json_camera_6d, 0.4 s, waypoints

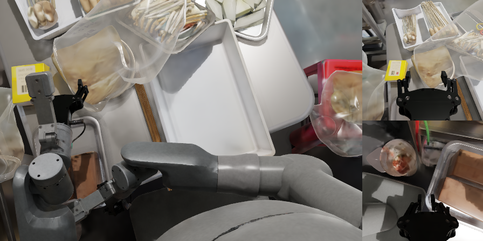R -197 218 1027, -41 46 79, -54 -82 19, 21. L -263 -72 882, -14 -70 70, 99 -14 5, 69. Camera 1088, 0 -17 -98
{"right": {"position": [-0.197, 0.218, 1.027], "rotation": [-0.734, 0.346, -0.584, -0.540, -0.820, 0.193], "gripper": 0.021}, "left": {"position": [-0.263, -0.072, 0.882], "rotation": [-0.061, -0.700, -0.711, 0.989, -0.140, 0.054], "gripper": 0.069}}

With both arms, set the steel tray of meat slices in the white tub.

{"right": {"position": [-0.199, 0.218, 1.035], "rotation": [-0.740, 0.341, -0.579, -0.537, -0.819, 0.204], "gripper": 0.000}, "left": {"position": [-0.263, -0.072, 0.882], "rotation": [-0.061, -0.700, -0.711, 0.989, -0.140, 0.054], "gripper": 0.069}}
